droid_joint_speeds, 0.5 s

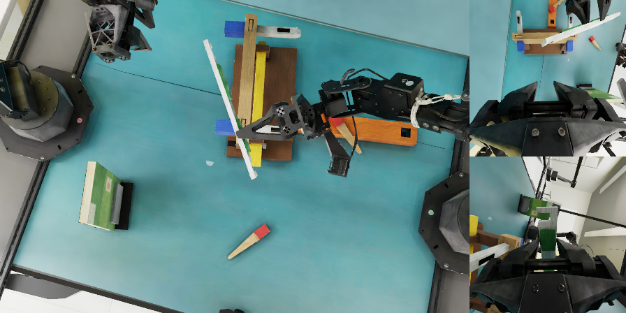R joints -20 6 31 104 54 129, 9 18 228, -52 83 -20, -30 4 95, 40. L joints 34 -32 27 -11 70 25, 119 214 283, 8 -44 -89, -98 -17 0, 37. Camera -206 -21 979, 23 6 -97, 26 -97 0

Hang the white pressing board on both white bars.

[-0.16, 0.07, 0.19, 0.69, 0.08, -0.24, 1.00, 0.00, 0.00, 0.00, 0.00, 0.00, 0.00, 0.41]
